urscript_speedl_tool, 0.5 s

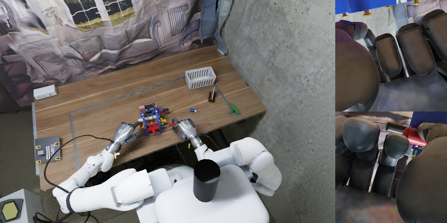R 33 1169 679, -54 62 57, -4 66 -75, 12, tips -44 -155 228, -44 -177 229, -8 -128 156, 13 -124 144, 20 -139 139. L -145 1097 618, 65 55 53, -5 -66 75, 0, tips -43 167 216, -45 171 217, -16 144 139, 0 148 130, 17 150 127. Camera 1238, 0 83 55, 100 0 0

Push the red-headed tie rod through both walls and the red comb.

speedl(in_tool([0.000, 0.000, 0.000, 0.00, 0.00, 0.00]), a=5) # right
rq_move(255) # right
set_thumb([0.000, 0.000, 0.000]) # right
set_index([0.000, 0.000, 0.000]) # right
set_middle([0.000, 0.000, 0.000]) # right
set_ring([0.000, 0.000, 0.000]) # right
set_little([0.000, 0.000, 0.000]) # right
speedl(in_tool([0.032, -0.008, 0.003, -0.23, -0.29, -0.60]), a=5) # left
rq_move(255) # left
set_thumb([0.000, 0.000, 0.000]) # left
set_index([0.000, 0.000, 0.000]) # left
set_middle([0.000, 0.000, 0.000]) # left
set_ring([0.000, 0.000, 0.000]) # left
set_little([0.000, 0.000, 0.000]) # left
